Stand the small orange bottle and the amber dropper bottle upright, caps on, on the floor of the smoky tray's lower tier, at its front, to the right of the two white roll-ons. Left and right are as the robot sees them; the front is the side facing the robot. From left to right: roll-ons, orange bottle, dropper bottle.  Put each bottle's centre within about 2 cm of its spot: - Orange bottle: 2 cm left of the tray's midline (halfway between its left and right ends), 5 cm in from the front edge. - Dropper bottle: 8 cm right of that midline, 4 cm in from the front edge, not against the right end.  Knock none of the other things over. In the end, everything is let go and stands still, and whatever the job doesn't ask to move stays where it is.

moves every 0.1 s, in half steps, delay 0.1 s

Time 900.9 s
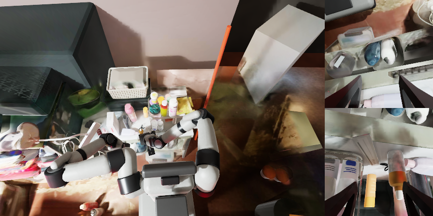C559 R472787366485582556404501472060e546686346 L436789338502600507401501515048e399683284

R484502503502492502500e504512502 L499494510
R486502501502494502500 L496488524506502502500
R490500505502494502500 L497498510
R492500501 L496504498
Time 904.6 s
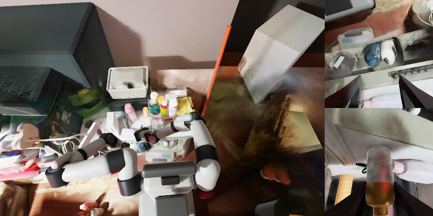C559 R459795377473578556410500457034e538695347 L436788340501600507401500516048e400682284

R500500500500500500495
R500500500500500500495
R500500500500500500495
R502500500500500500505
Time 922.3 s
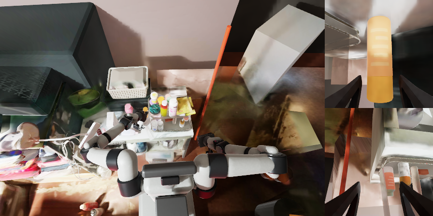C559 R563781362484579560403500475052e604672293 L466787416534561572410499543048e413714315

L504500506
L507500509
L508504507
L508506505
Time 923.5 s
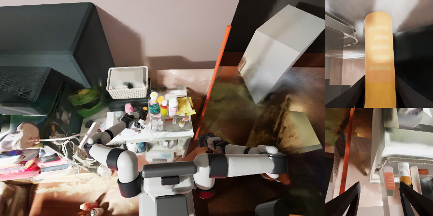C559 R563781362484579560403500475052e604672293 L468788419534560572410500543034e417712319

L500502498500500500495
L498502498500500500495
L498502498500500500495
L498502498500500500505
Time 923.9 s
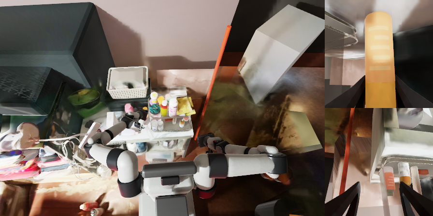C559 R563781362484579560403500475052e604672293 L468788419534560572410500543034e417712319

L500500500
hold
L500496496498500502500
L500492494
L501484492
L497476492
L491474487
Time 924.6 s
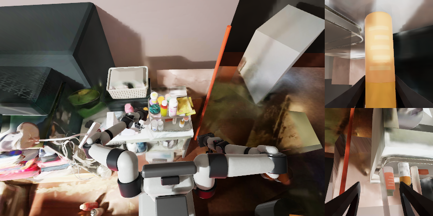C559 R563781362484579560403500475052e604672293 L469786417535561571410501544034e416710319

L487474485
L485478485e487468489
L485480483500496502500e487468487
L485476483
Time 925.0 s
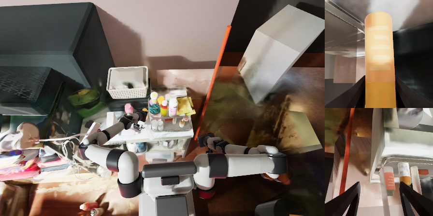C559 R563781362484579560403500475052e604672293 L467784412534562570410501543034e413706316

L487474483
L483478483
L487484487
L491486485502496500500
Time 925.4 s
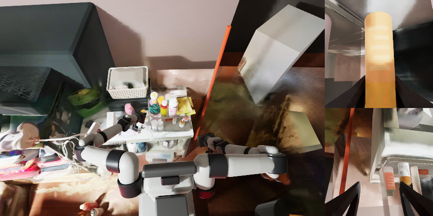C559 R563781362484579560403500475052e604672293 L465781408534562571410501543034e411701313

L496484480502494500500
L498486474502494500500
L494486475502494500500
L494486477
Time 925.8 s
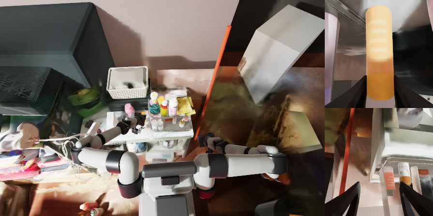C559 R563781362484579560403500475052e604672293 L465779402532562572408501540030e408698309

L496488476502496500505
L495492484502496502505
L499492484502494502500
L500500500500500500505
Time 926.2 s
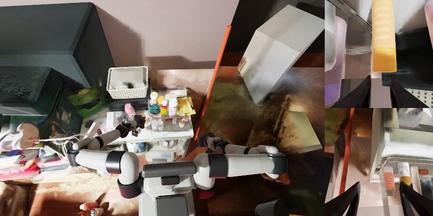C559 R563781362484579560403500475052e604672293 L465778398530562573407500538023e407697307

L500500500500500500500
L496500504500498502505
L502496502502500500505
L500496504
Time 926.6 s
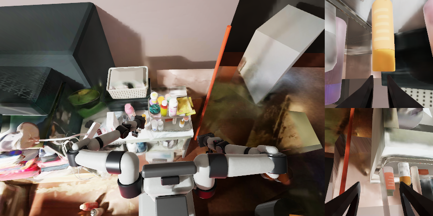C559 R563781362484579560403500475052e604672293 L465778398529562573407500537016e407696306

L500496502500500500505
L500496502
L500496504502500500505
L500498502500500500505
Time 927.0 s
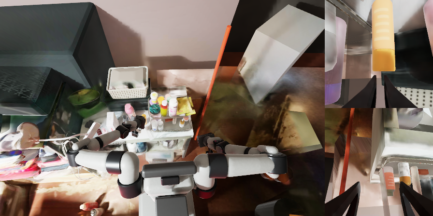C559 R563781362484579560403500475052e604672293 L465778398529562573407500537009e407696306

hold
L500498502500500500505
hold
L500498502500500500505
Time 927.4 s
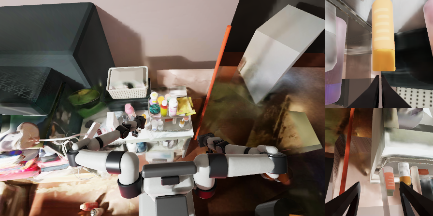C559 R563781362484579560403500475052e604672293 L465778398529562573407500537002e407696306

L500498500500500500505
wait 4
L498500500500500500540
L500500500500500500540
L500500500500500500540
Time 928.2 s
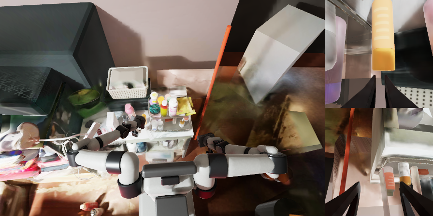C559 R563781362484579560403500475052e604672293 L465778398529562573407500537022e407696306

L500500500500500500522
L500500500500500500510
hold
hold
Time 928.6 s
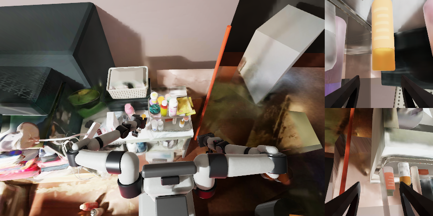C559 R563781362484579560403500475052e604672293 L465778398529562573407500537053e407696306

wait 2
L500506502
L502510504
L501518508498500502500
L501524510
L504518506498502502500
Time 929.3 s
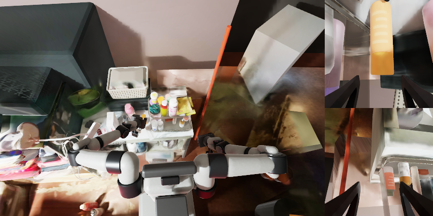C559 R563781362484579560403500475052e604672293 L465780399529562573407500537053e407697307

L504518504
L503518508498502502500
L505520508
L506518506498502500500
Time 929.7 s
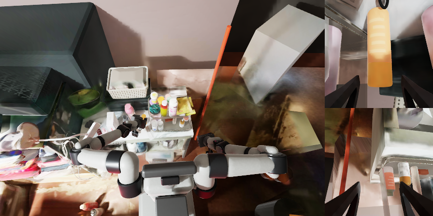C559 R563781362484579560403500475052e604672293 L464783400528564572407499536053e408699309

L506516504498502500500
L504516504498502502500
L506514504
L504512504498502500500
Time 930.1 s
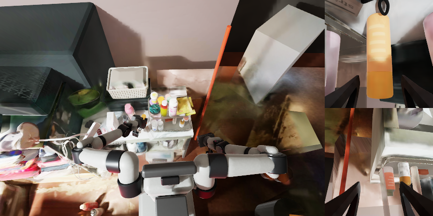C559 R563781362484579560403500475052e604672293 L465786401527565571407499537053e409701310

L504512504
L504512504
L506512504498502500500
L504508502
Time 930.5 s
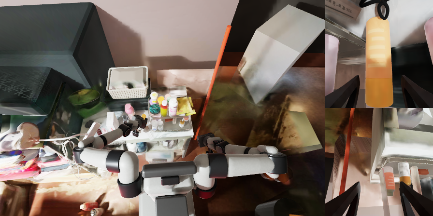C559 R563781362484579560403500475052e604672293 L465788402528566570407500537053e410703311

L502506504
L504510504500502502500
L504512504
L506512504498502500500
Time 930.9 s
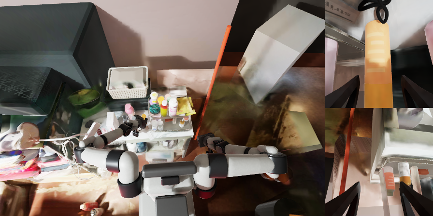C559 R563781362484579560403500475052e604672293 L465789402528567569407499538053e410704312

L502512504
L502512504
L504510502
L504504502500502500494
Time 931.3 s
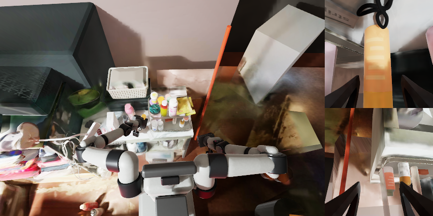C559 R563781362484579560403500475052e604672293 L465791403528567569407500538053e411705313

L504500502500502500494
L502500502500502502488
L502500502500502500488
L504500502500502500488
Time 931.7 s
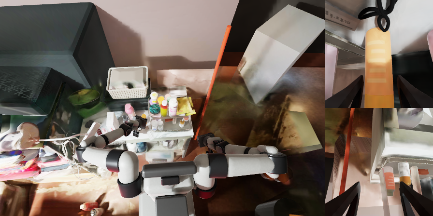C559 R563781362484579560403500475052e604672293 L465792402528568568407500538040e411705313

L502500502500500500488
L502500502500500500488
L500498502500500500488
L498498502500500500494
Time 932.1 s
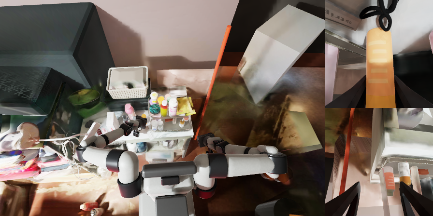C559 R563781362484579560403500475052e604672293 L466792403528568568408500538033e411705313

L498498502500500500494
L500500500500500500494
L500500500500500500504
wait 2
L502494500
L502490500
L504484498
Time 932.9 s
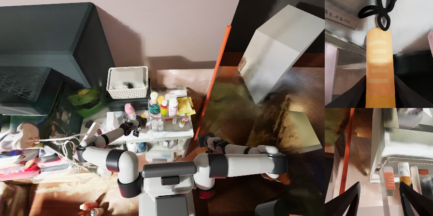C559 R563781362484579560403500475052e604672293 L465791403528568568408500538033e411705313

L508480495
L503476490
L497476488
L493484489
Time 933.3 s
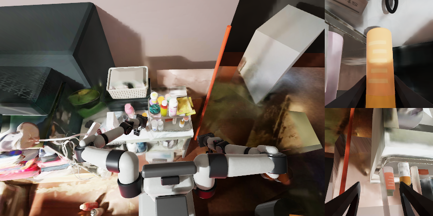C559 R563781362484579560403500475052e604672293 L467785403530567568408501539033e410702312

L493488483
L492488477
L492482475
L489488485
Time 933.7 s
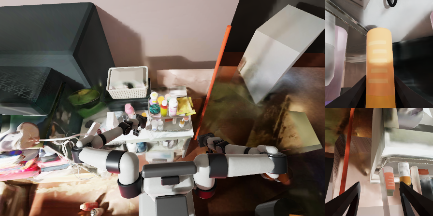C559 R563781362484579560403500475052e604672293 L467782400530567568408501540033e409699310

L493492481500494502500
L498494472500494502500
L501492464500494500500
L494488471500494500500
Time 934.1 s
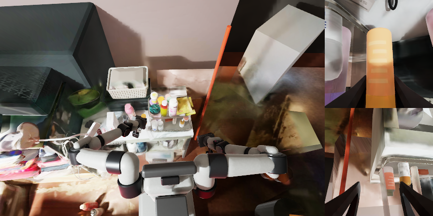C559 R563781362484579560403500475052e604672293 L467780396528568568407500538033e408696308

L494488477500494500500
L502492476500492500500
L508496473500492500500
L512498469500492500500
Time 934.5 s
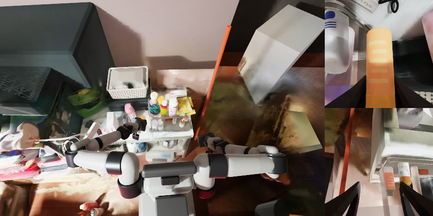C559 R563781362484579560403500475052e604672293 L467778392525568569406500535033e406694305

L510494473500492500500
L510494471500492498500
L510494471500490498500
L504498478500492500500
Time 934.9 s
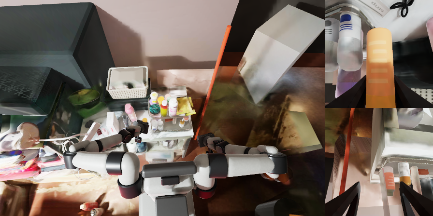C559 R563781362484579560403500475052e604672293 L470777386522567571405500530033e406692303

L510500481498494500500
L513500481500492500500
L524500476500490500500
L524500476500490500500
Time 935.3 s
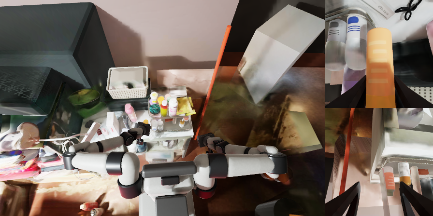C559 R563781362484579560403500475052e604672293 L472776383519567572403499526033e405692302

L526500476498492498500
L528500474498492498500
L519500481498494498500
L523502484498494498500
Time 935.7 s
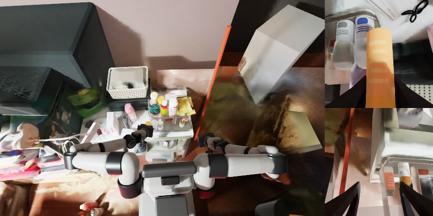C559 R563781362484579560403500475052e604672293 L476776380515567572402498521033e406694302

L525502488500490498500
L537502483498490498500
L540504481498492498500
L535502485498492498500
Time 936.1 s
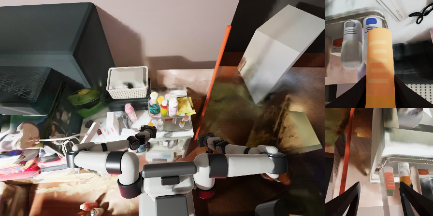C559 R563781362484579560403500475052e604672293 L480775378511567573401498516033e407696304

L533504484498492498500
L525502488498494498500
L527502488498494498500
L529502492498492498500
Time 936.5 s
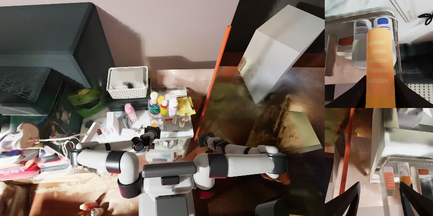C559 R563781362484579560403500475052e604672293 L485775377507567574401498512033e408700307

L537502493498492498500
L537504495498492498500
L535504495498490498500e522518528
L532504496498490498500e522516528
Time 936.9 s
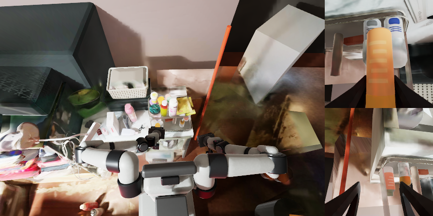C559 R563781362484579560403500475052e604672293 L492775377504567574400499506033e412705312

L530502496500492500500
L528502500500492500500
L526506502498490500500
L524506502498492498500
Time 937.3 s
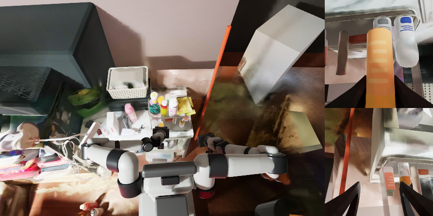C559 R563781362484579560403500475052e604672293 L497776377500567574400498502033e415708316

L522502506500492498500
L518504505500492500500
L516504505498492500500
L516502503498494498500
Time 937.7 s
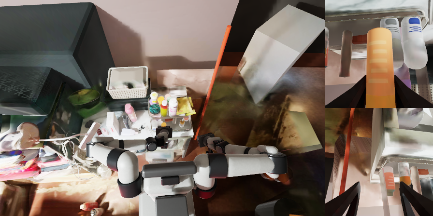C559 R563781362484579560403500475052e604672293 L501776378497567574400498498033e419712319

L514502503500494498500
L510504501500494500500
L510502503
L508500505500494500500
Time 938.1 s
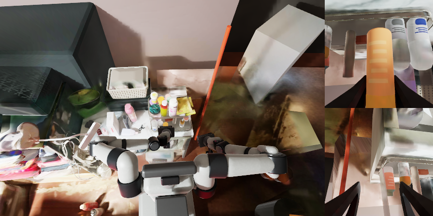C559 R563781362484579560403500475052e604672293 L504777379496567574400499495033e421714321

L506502506500494500500
L506506504
L506504504498494498500
L506504502498494498500
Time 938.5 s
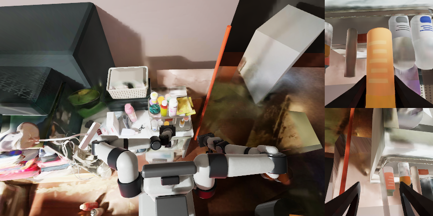C559 R563781362484579560403500475052e604672293 L505777381494567574400499493033e423716322

L508502503
L508504503500494500500
L506504504500494500500
L508504503
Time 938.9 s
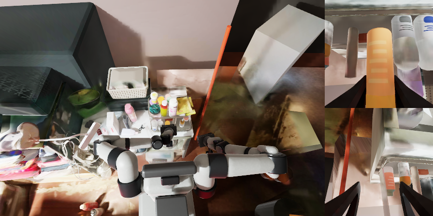C559 R563781362484579560403500475052e604672293 L507777382493567574400499491033e425717324

L506502504500494500500e513498511
L504502504e511496511
hold
L500504494
